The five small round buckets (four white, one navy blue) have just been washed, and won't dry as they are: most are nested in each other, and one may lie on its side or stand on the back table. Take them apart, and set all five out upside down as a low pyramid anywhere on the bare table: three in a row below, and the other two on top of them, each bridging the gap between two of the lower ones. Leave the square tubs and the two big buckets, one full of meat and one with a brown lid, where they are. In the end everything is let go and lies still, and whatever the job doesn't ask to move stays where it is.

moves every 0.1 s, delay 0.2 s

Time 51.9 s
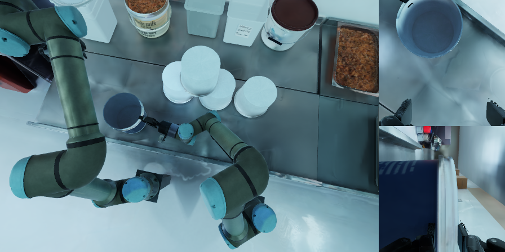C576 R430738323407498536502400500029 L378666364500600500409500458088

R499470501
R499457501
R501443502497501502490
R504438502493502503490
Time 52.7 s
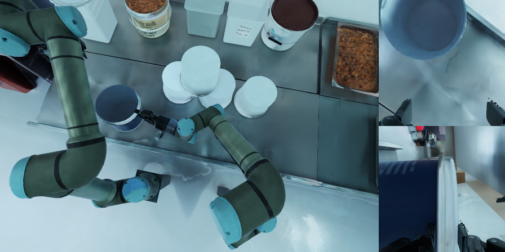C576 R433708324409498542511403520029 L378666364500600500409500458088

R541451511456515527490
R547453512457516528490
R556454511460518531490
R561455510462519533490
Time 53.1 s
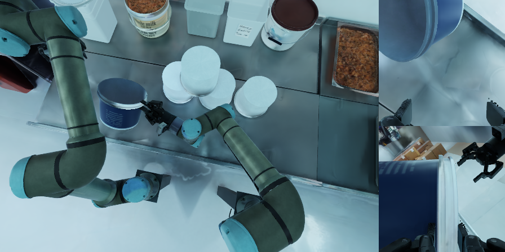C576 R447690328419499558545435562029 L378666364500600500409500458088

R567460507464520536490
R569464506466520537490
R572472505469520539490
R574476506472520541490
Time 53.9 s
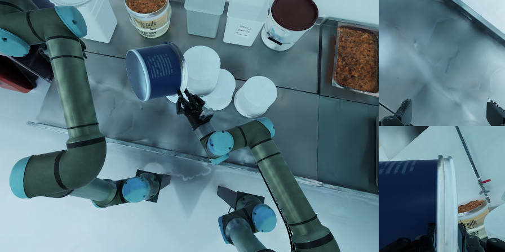C576 R498669334459501591576555534029 L378666364500600500409500458088

R578499497490521537490
R578503498493520533490
R579509497497521529490
R579510496498521527490
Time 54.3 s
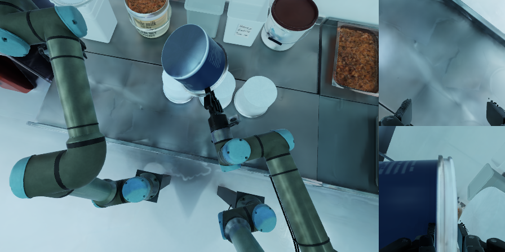C576 R527668333484502599545589505029 L378666364500600500409500458088

R576514493500520526490
R573516491501519525490
R557524494502516519490
R543531499502512514490
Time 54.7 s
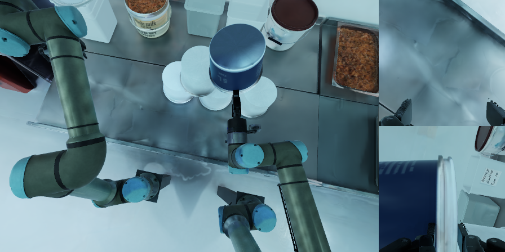C576 R552672332506503600516599496029 L378666364500600500409500458088

R523543507501506507490
R513549512501503503490
R505554516
R504554516
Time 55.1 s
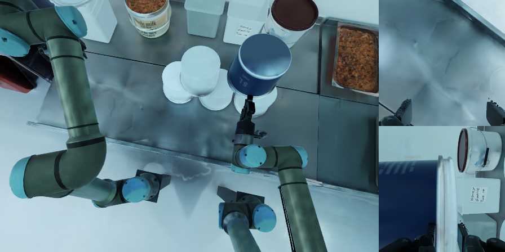C576 R567687333519503598500600497029 L378666364500600500409500458088

R504554516
R503554516
R503552515
R503550514
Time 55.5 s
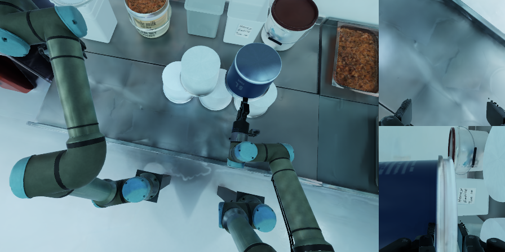C576 R568705338520503598500600497029 L378666364500600500409500458088

R503539511
R502529508
R501514504
R500506502
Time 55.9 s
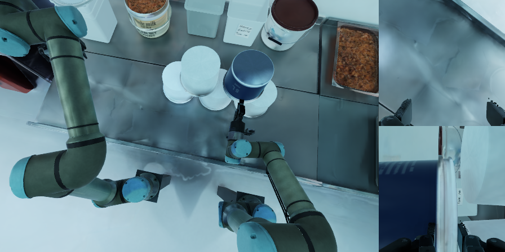C576 R569722343520503598500600497029 L378666364500600500409500458088

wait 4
R500501500
R499503500
R497509500
R496513500
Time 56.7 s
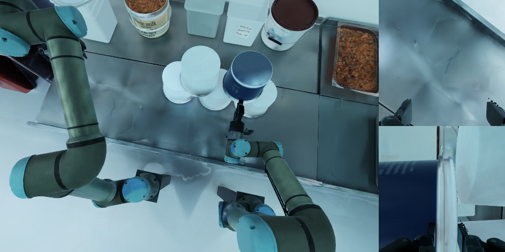C576 R569724344520503598500600497029 L378666364500600500409500458088

R495514500
R496513500
R496509500
R498506499
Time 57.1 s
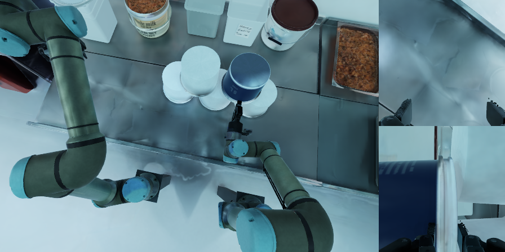C576 R567729344520503598500600497029 L378666364500600500409500458088

R499502499500500501527
R500501499500500501527
R500500500500500501527
R500500500499500500519
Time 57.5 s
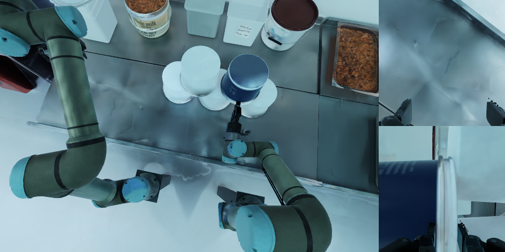C576 R567730344520503598499600497037 L378666364500600500409500458088

R500500500499500500506
hold
hold
hold
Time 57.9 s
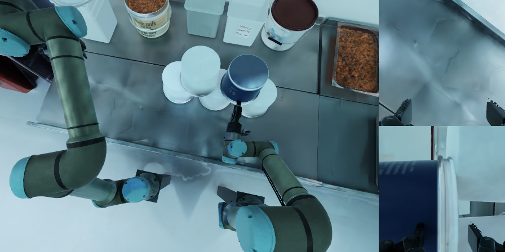C576 R567730344520504598499600497056 L378666364500600500409500458088

R499500495
R498500491
R495499478
R493498470
R491492460500499500532
R491488457500499500532
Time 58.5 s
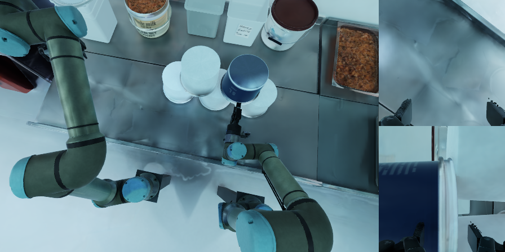C576 R565729338520503598499600497056 L378666364500600500409500458088

R492486462500500500530
R494488470500500500517
R497493483
R499497491
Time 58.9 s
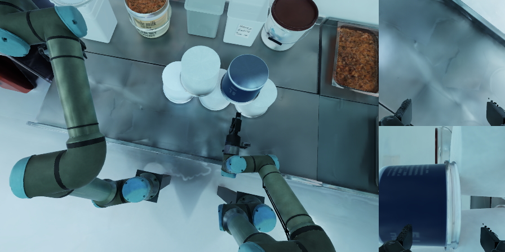C576 R563725324519503598499600497087 L378666364500600500409500458088

R499501498
R499501499
R499501499
hold
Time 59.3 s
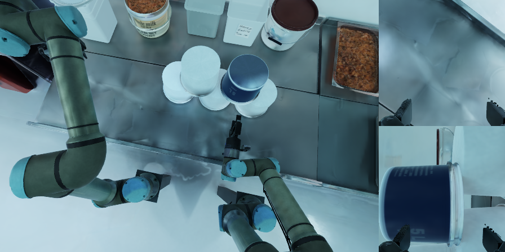C576 R562724322519503598499600497087 L378666364500600500409500458088

hold
hold
hold
hold
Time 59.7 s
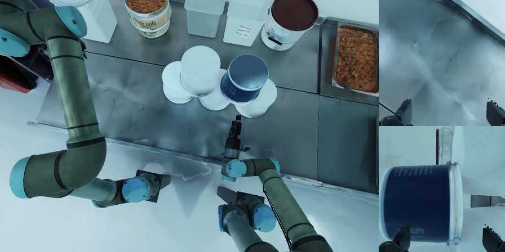C576 R562724322519503598499600497087 L378666364500600500409500458088

hold
hold
hold
hold
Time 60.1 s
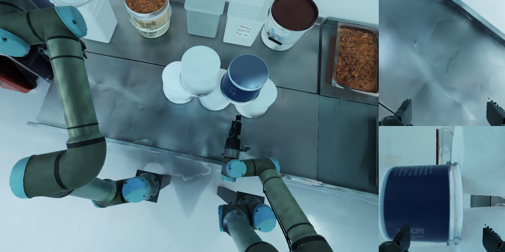C576 R562724322519503598499600497087 L378666364500600500409500458088

hold
hold
hold
hold
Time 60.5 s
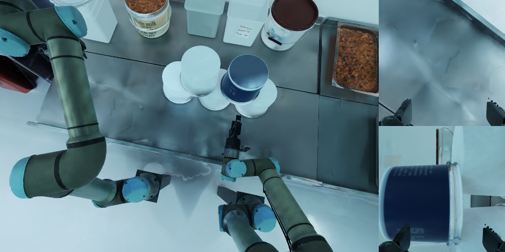C576 R562724322519503598499600497087 L378666364500600500409500458088

done
